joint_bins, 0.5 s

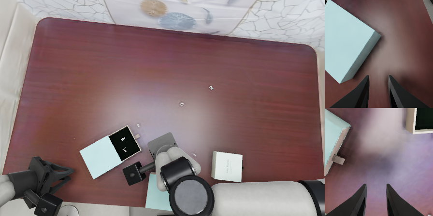R joints -50 18 -90 -107 -15 63 -55, 306 37 58, 0 0 -100, 93 38 0, 23. L joints -7 93 -39 -104 -16 -41 -30, 266 313 54, 0 -53 -85, -86 44 -27, 23. Camera 347 67 590, 17 -5 -98, -6 -100 4

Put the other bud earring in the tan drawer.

119 167 119 109 127 99 138 68 128 128 128 128 128 128 128 68
